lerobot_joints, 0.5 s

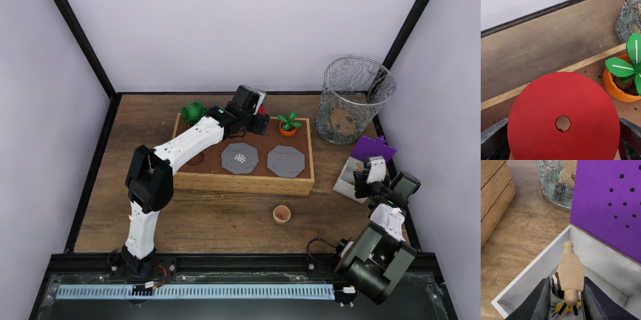R joints -39 62 20 2 -40 -30, 281 -397 106, 86 11 -50, 14 -99 2, 21. L joints -41 119 106 -30 -4 -10, 450 -52 194, 61 -41 -68, -50 -87 7, 75. Camera -177 4 938, 53 0 -85, -1 -100 0
{"right_j1.pos": -39.4, "right_j2.pos": 61.9, "right_j3.pos": 20.4, "right_j4.pos": 1.6, "right_j5.pos": -39.6, "right_j6.pos": -30.0, "right_grip.pos": 22, "left_j1.pos": -40.5, "left_j2.pos": 119.1, "left_j3.pos": 105.6, "left_j4.pos": -29.7, "left_j5.pos": -4.3, "left_j6.pos": -10.1, "left_grip.pos": 80}

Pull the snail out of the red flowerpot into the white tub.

{"right_j1.pos": -41.5, "right_j2.pos": 65.1, "right_j3.pos": 21.6, "right_j4.pos": 2.2, "right_j5.pos": -41.6, "right_j6.pos": -31.0, "right_grip.pos": 19, "left_j1.pos": -40.9, "left_j2.pos": 122.7, "left_j3.pos": 109.0, "left_j4.pos": -32.3, "left_j5.pos": -7.9, "left_j6.pos": -8.8, "left_grip.pos": 60}
